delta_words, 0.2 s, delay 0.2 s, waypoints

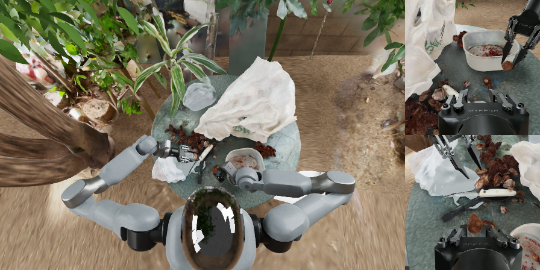R 52 1207 319, -40 85 35, 65 0 76, 30. L -52 1194 401, 81 59 3, 4 -1 -100, 41. Camera 1313, -1 91 41, 100 2 0

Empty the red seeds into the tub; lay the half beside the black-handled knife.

R left 22 down 59 near 3 tipnear 5 ccw 2 tipright 6 close 6 L left 6 up 18 away 2 tipaway 0 open 1
